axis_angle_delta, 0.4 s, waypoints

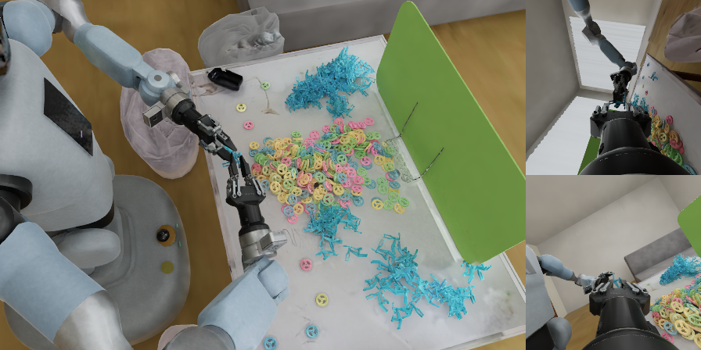R 391 -7 195, -1 99 13, 88 7 -47, 22. L 385 3 192, 53 -85 5, -10 -12 -99, 48. Camera 344 -481 1005, 11 45 -89, 97 -23 0

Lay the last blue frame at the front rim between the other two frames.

right position: -0.1 0.0 -0.1; rotation: 0.17 0.98 0.04 0.5; gripper: 1.0
left position: -0.1 0.0 0.1; rotation: 0.76 -0.56 -0.34 0.2; gripper: 6.4
